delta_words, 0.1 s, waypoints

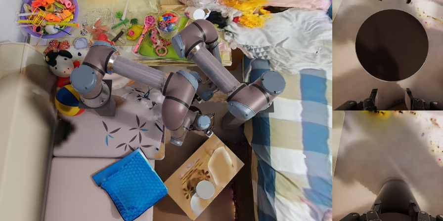R 155 1795 534, -2 97 -26, 96 9 28, 48. L 210 1788 357, -2 100 8, 94 -1 33, 48. Camera 2004, 0 97 26, 100 0 0

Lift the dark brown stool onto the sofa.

R down 16 near 2 tipaway 0 L down 18 tipaway 0 open 1
